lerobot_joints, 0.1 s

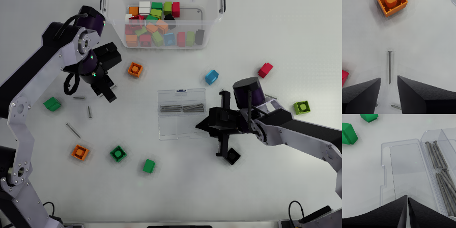R joints 24 105 39 3 -36 -51, 267 -63 14, 10 68 -72, 99 -12 2, 0. L joints -13 120 89 -59 0 40, 378 199 53, 0 0 -100, -81 -58 0, 20. Camera 119 6 751, 24 1 -97, -3 -100 -2
{"right_j1.pos": 23.7, "right_j2.pos": 105.3, "right_j3.pos": 39.3, "right_j4.pos": 3.4, "right_j5.pos": -36.1, "right_j6.pos": -51.3, "right_grip.pos": 0, "left_j1.pos": -13.3, "left_j2.pos": 119.8, "left_j3.pos": 88.6, "left_j4.pos": -58.7, "left_j5.pos": -0.3, "left_j6.pos": 40.3, "left_grip.pos": 23}

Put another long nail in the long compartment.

{"right_j1.pos": 23.7, "right_j2.pos": 105.8, "right_j3.pos": 38.9, "right_j4.pos": 2.9, "right_j5.pos": -35.6, "right_j6.pos": -50.9, "right_grip.pos": 0, "left_j1.pos": -13.7, "left_j2.pos": 121.9, "left_j3.pos": 86.8, "left_j4.pos": -54.4, "left_j5.pos": 0.1, "left_j6.pos": 39.3, "left_grip.pos": 24}
